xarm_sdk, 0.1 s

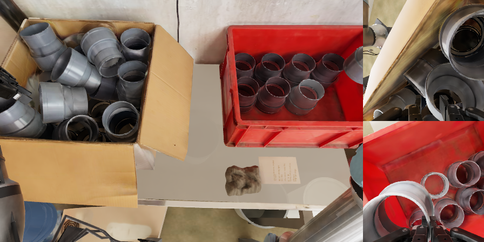R 680 -455 372, 1 3 -100, 41 91 3, 7. L 450 548 393, -16 -45 -88, 72 56 -42, 31. Camera 169 111 890, 40 3 -91, 3 -100 -2
right.set_servo_cartesian([680.5, -454.9, 371.6, 178.2, -0.3, 155.5])
right.set_gripper_position(63)
left.set_servo_cartesian([450.3, 547.6, 393.2, -154.6, 13.5, 134.0])
left.set_gripper_position(305)

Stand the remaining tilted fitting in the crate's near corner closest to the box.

right.set_servo_cartesian([684.2, -461.7, 289.4, 179.9, 0.0, 154.9])
right.set_gripper_position(0)
left.set_servo_cartesian([450.5, 548.2, 373.5, -154.2, 10.7, 134.2])
left.set_gripper_position(312)
